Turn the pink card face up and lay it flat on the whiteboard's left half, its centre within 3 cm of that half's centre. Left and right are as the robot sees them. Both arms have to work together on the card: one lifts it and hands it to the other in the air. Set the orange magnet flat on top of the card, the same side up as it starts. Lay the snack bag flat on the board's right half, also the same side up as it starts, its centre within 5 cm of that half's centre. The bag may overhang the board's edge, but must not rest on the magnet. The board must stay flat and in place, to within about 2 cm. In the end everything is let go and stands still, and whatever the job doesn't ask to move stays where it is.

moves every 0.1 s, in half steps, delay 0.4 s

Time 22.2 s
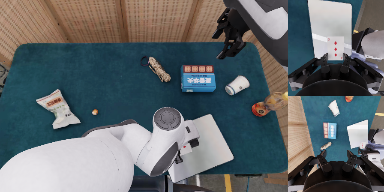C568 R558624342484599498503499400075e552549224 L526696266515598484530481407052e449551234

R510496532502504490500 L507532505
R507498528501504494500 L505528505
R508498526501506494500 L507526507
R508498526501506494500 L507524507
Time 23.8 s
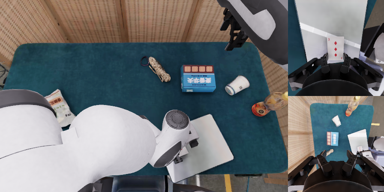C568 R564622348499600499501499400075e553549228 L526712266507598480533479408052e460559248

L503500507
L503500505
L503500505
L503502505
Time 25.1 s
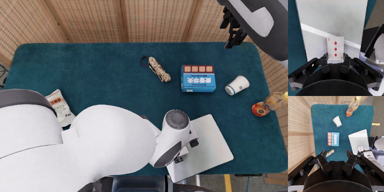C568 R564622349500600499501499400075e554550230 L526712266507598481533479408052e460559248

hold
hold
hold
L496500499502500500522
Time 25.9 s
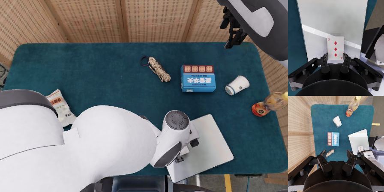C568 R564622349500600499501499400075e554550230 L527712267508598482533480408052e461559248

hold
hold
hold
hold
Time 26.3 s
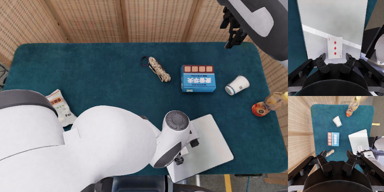C568 R564622349500600499501499400075e554550230 L527712267508598482533481407074e460559248

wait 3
L500450500
L500400500502498502500
L487362514502496502500
L475338526504494503500
L455366545506492503500
L437408554504492503500
L424448560503492505500
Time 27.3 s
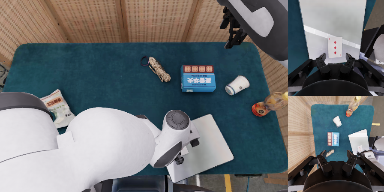C568 R564622349500600499501499400075e554550230 L527706268508598483533481407074e456556244

L435478545499496506500
L437490548499498506500
L440494552
L436492560499500504500
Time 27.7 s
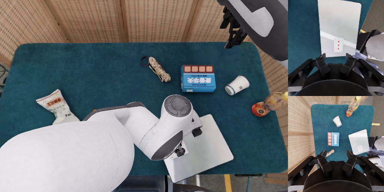C568 R564622349500600499501499400075e554550230 L522689277508599487537485408074e446551234

L446492549
L442490549499502504500
L439490548501502504500
L432490553
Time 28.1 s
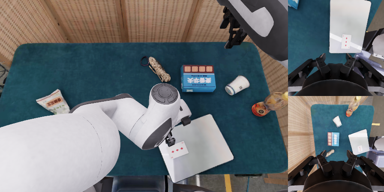C568 R564622349500600499501499400075e554550230 L513689286507599488540487409074e443550234

L442490542
L434490539500500502500
L429490536
L418488538499500504500
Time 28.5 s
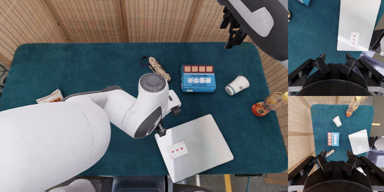C568 R564622349500600499501499400075e554550230 L505689295506599490541489409074e442550236

L432488530
L426486525502500502500
L421486520
L411486521502500502500
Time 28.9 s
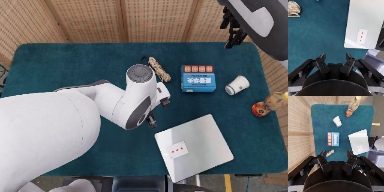C568 R564622349500600499501499400075e554550230 L496690302506599491543490410074e440550237

L426486515
L423486512502500502500
L419486510504500503500
L409488510
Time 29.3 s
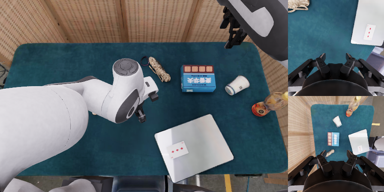C568 R564622349500600499501499400075e554550230 L485690307505600492544491411074e438549237

L424488507
L420488506504500501500
L416488503
L408488504506500501500
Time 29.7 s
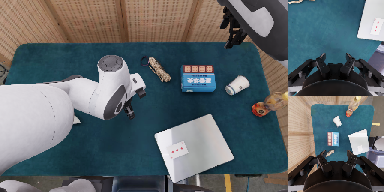C568 R564622349500600499501499400075e554550230 L473690310503600493546492412074e435549235

L425488501
L423488500
L419490500504500501500
L410490502
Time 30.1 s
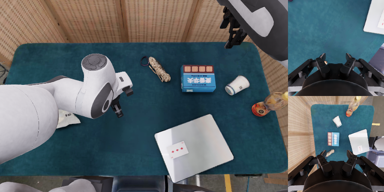C568 R564622349500600499501499400075e554550230 L461690312502600494547494412074e432548234

L425492501504500501500
L429508501506500501500
L431526502506500501500
L431538502506500501500
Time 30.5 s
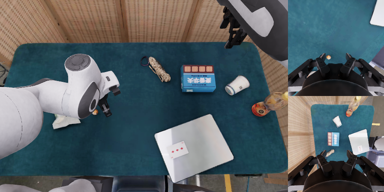C568 R564622349500600499501499400075e554550230 L449690313501600495549495413074e430548232

L447534501
L467544500
L486546501
L495548503
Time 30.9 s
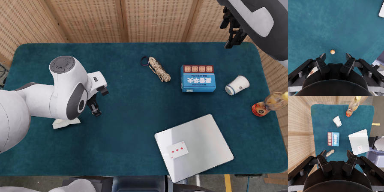C568 R564622349500600499501499400075e554550230 L438692314501600499550498414074e428548233

L498548502500502500500
L499542504
L501534504
L501528504
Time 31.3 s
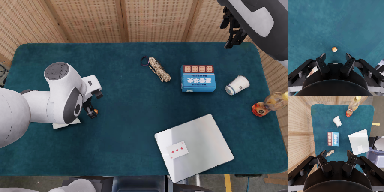C568 R564622349500600499501499400075e554550230 L434698313500600500551499414074e428549238

L503524505
L505522505
L505522507
L505516507
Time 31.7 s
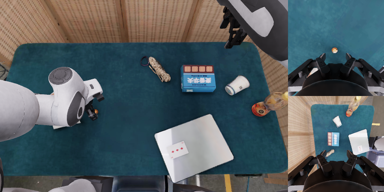C568 R564622349500600499501499400075e554550230 L434703313500600500551500414074e429550244

L507512507
L507506507
L508502510
L508502510
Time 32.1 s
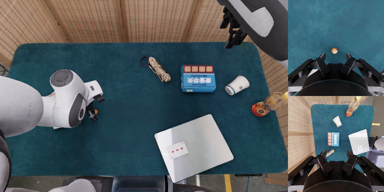C568 R564622349500600499501499400075e554550230 L433706313500600500551500414074e430551247

L508502510
L508502510
L508502510
L508502510
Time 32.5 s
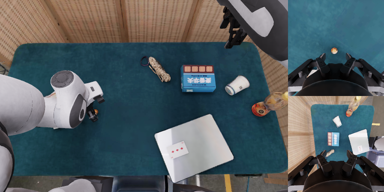C568 R564622349500600499501499400075e554550230 L433707313500600500551500414074e430552248

L507502507
L505502505
L504500503
hold
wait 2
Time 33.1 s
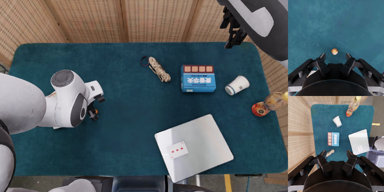C568 R564622349500600499501499400075e554550230 L434707314500600500550500414074e430552248

hold
L500516502500498500467
L499528506500498500467
L497536508500500502470
L497532508500500502479
L497530508500500502488
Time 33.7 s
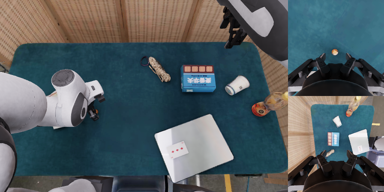C568 R564622349500600499501499400075e554550230 L434707314501600500550500414071e431552250

L499526506
L499524506
L499522504
L499520504
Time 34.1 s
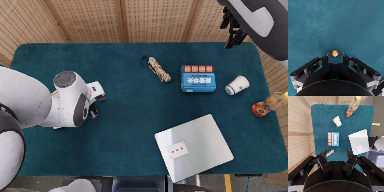C568 R564622349500600499501499400075e554550230 L434711314500600499551499414041e431554254

L497518504
L497516504
L495508503
L495504503
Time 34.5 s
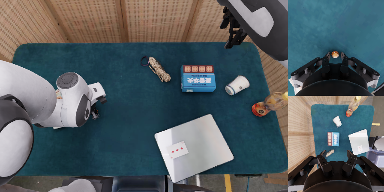C568 R564622349500600499501499400075e554550230 L434714315500600499551499414041e432556257

L495504503
L495504503
L495504503
L495504503
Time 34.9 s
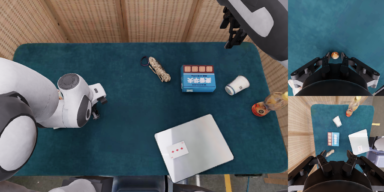C568 R564622349500600499501499400075e554550230 L434715315500600499551500414041e432556259

L495504503
L495504503
L496504501
L496504501
L498504502
L496504501
L498504502
L496504501
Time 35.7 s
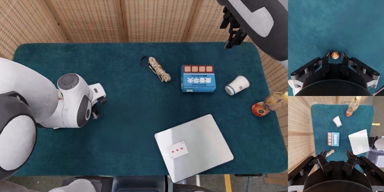C568 R564622349500600499501499400075e554550230 L434715315500600499551500414041e432556259

L496504501
L496502501500500500479
L496498501500500500479
L496494499500500500482
L497494495500500500491
L497496495500500500493
L497496495500500500493
L499446496498500500493
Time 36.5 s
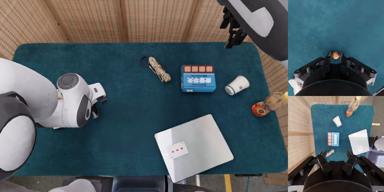C568 R564622349500600499501499400075e554550230 L434715315500600500551500414027e432556258

L499398494
L508354489496500499490
L517322483496498499490
L518354477
L540392460496496499490
L557434443494496499490
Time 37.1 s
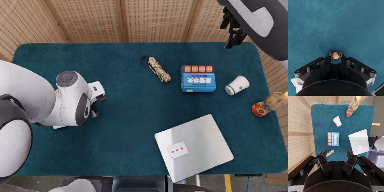C568 R564622349500600499501499400075e554550230 L434709317500600499549499413027e431554252

L576460430492496501490
L564474436494496501490
L570480437494496501490
L573484436494496499490
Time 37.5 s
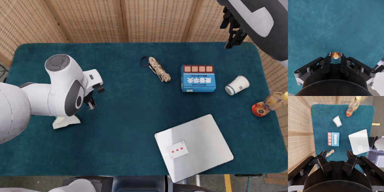C568 R564622349500600499501499400075e554550230 L438691317502600498549498413027e428548235

L581484433494494499490
L566486441494494499490
L568486439494494501490
L570486439494494501490
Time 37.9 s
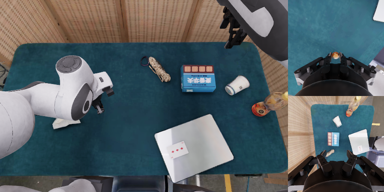C568 R564622349500600499501499400075e554550230 L449689311502600496549496413027e429548230

L577486435494494501490
L563484442496496501490
L563484442496496501490
L566484441496494501490
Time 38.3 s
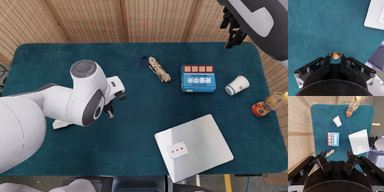C568 R564622349500600499501499400075e554550230 L461689306503600494549494413027e431548228

L574484438494494501490
L561484446494494501490
L564484449494494501490
L566484449494494501490
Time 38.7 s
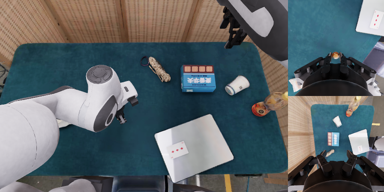C568 R564622349500600499501499400075e554550230 L472689300503600493548492413027e432548227

L577486447494494501490
L563488454493496503490
L567492453493496503490
L569494454493494503490
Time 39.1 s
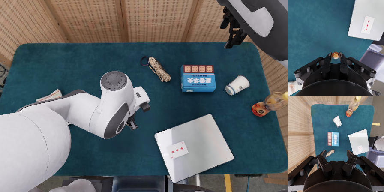C568 R564622349500600499501499400075e554550230 L483689294504600492549490413027e434548226

L578494449491494503490
L563494456493494503490
L567494455493494503490
L569494456493494503490
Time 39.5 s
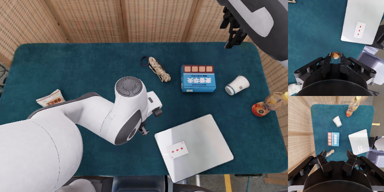C568 R564622349500600499501499400075e554550230 L493688289505599491548489413027e436548226

L578494451491494503490
L562494458493496503490
L567496457493496505490
L569496456493494505490
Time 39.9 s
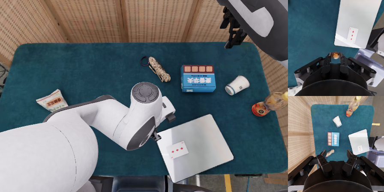C568 R564622349500600499501499400075e554550230 L505688283506599489548488413027e439548228

L578496453491494504490
L562496460493496505490
L560510460493496505490
L560522462493496505490
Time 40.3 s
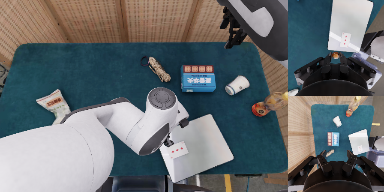C568 R564622349500600499501499400075e554550230 L516688278507599488548486414027e443549230

L566532459493496505490
L550528470495496505490
L531548483497496504490
L511560496
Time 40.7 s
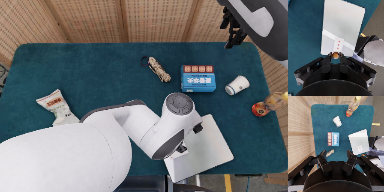C568 R564622349500600499501499400075e554550230 L526689272507599484548483414027e447551234

L500566502
L496558501501496506490
L495550503501498506490
L497538506
